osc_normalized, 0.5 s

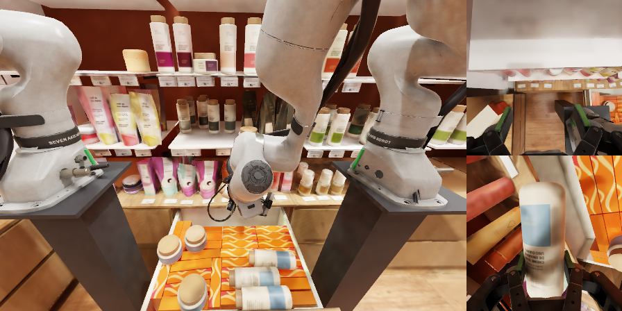R 88 -27 404, 68 10 -73, -69 42 -58, 57. L 137 683 956, 49 -1 -87, 1 -100 2, 91. Camera -427 -3 851, 89 -3 -46, -2 -100 1

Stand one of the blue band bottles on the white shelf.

[0.049, 0.357, 0.447, 0.408, -0.264, -0.319, 0.64, 0.000, 0.000, 0.000, 0.000, 0.000, 0.000, -1.00]
